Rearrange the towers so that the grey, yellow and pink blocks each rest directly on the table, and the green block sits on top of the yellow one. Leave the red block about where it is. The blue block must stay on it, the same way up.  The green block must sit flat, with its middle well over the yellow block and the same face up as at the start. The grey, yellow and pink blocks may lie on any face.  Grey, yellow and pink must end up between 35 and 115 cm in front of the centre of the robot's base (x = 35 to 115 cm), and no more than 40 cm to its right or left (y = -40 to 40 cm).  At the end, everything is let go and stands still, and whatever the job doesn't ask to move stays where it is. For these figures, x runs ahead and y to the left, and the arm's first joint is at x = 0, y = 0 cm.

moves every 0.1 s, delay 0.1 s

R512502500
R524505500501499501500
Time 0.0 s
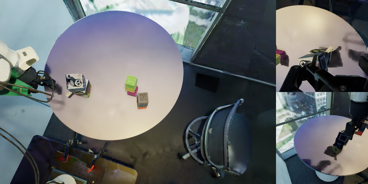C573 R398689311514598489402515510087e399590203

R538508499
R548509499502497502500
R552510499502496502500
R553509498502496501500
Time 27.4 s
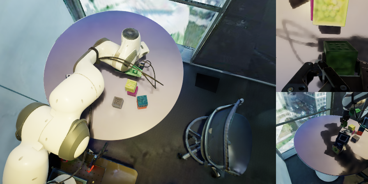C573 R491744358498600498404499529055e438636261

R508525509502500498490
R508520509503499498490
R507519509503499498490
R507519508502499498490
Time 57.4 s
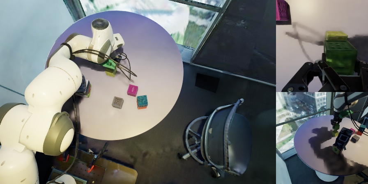C573 R460738368498600499405498531054e427629262

R495504493501503497490
R496504494501503497490
R495504495501503498490
R496502496501503498490
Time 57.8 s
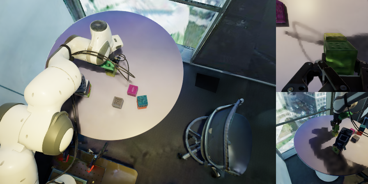C573 R458741367498600499405498531054e426629262

R497501496501503498490
R499499497501503497490
R499499497501503497490
R499498497501502497490
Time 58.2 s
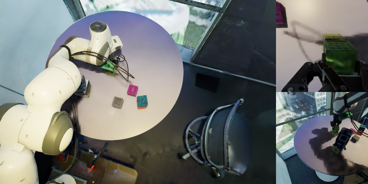C573 R458741367498600499405498532054e426629262

R499498497501502497490
R500498497501502497490
R500498497501503498490
R500498497501503498490
R500498497501503498490
R500498497501503498490
R500498497501503498490
R500498496501502498490
R500497496
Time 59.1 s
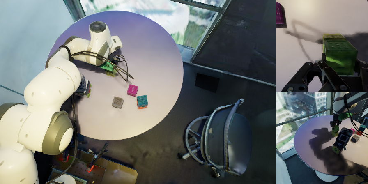C573 R457742367498600500406499533054e426629262

R500497496
R500496496
R500496497
R501497497
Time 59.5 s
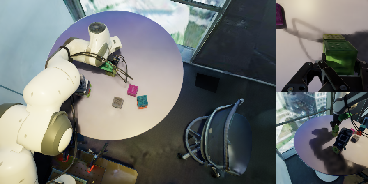C573 R457742367499600500406499534054e426628261

R501497497
R501497497
R501497497
R501497497
R501497497
R501497498
R501498498
hold
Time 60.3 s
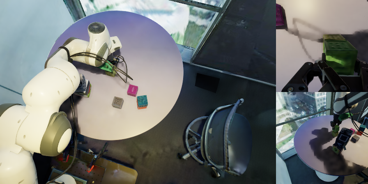C573 R457741366499600500406499534054e425627261

hold
hold
hold
hold
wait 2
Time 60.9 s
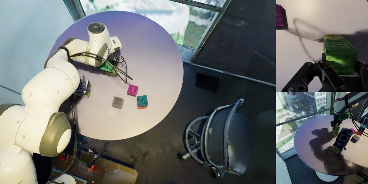C573 R458741366500600500406500534054e425627261

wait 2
R500503501
R500506501
R500509501
R500511501
R500513501
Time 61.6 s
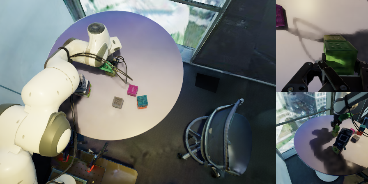C573 R457742366500600500406500534054e425627261

R500514502
R501514503
R501511504
R501508504
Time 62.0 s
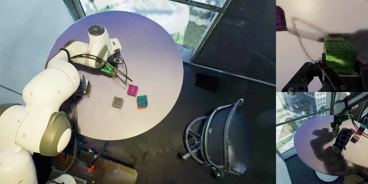C573 R457744365500600500406500534054e425627261

R501506504
R501505504
R501505504
R501505504
R501505504
R501504504
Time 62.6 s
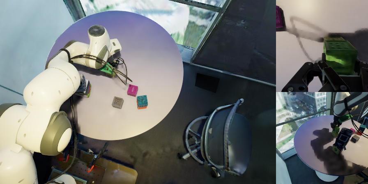C573 R457745365500600500406500534054e425628262

R501502504
R502502504
R502502504500500500533
R501502503500500500533
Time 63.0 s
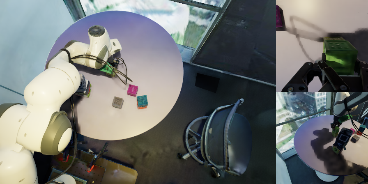C573 R457745366500600500406500534054e425628262

R501502501500500500533
R501502501500500500526
R500500500500500500517
R500499500500500500508
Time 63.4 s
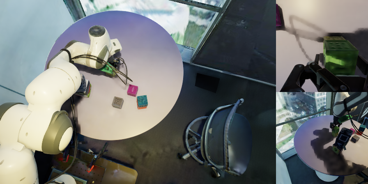C573 R457746366500600500406500534083e426629262

R500498500
R500498500
R500498500
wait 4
R500486499
R500473499
R499450498
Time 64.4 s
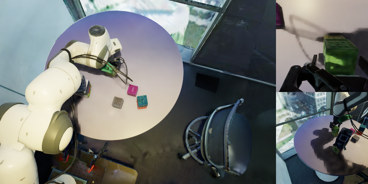C573 R458745367500600501406500534087e425629262

R498431495
R497428492
R496434491
R496457490
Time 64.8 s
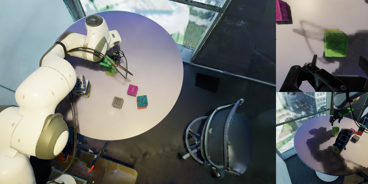C573 R459726369501600502406500534087e424623259

R495479490
R495494491
R496500492497500501500
R496501492
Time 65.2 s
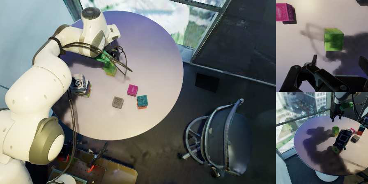C573 R458720368501600502406500534087e424620256

R496501493
R496500493
R496500494
R496500494
R497500494
R497500494
R497500494
R497500494
R497500494
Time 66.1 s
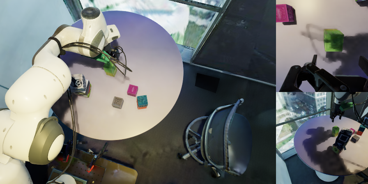C573 R458721368501600501406501534087e423620256

R497500495
R498499496
R498499498
R498499498
